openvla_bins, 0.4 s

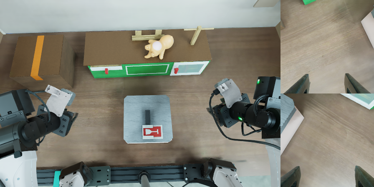R 266 43 584, -24 -9 97, 86 -49 16, 58. L -240 68 572, 18 -13 97, 93 35 -13, 39. Camera 791, 0 -35 -94

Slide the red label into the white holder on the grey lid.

134 126 128 130 127 137 159 128 128 128 128 128 128 110
